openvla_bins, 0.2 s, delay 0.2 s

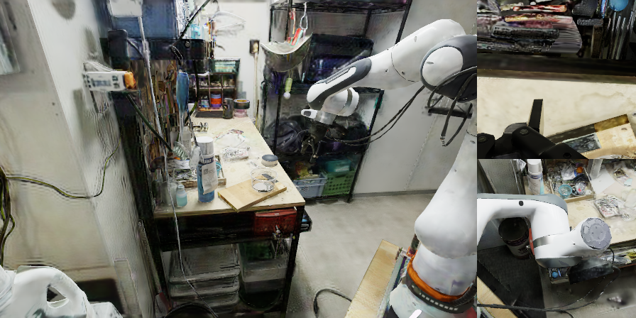R 301 -4 1018, -24 89 39, 19 44 -88, 89. Camera 560, 1 -90 -44

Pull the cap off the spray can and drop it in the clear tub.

108 124 120 125 120 132 255
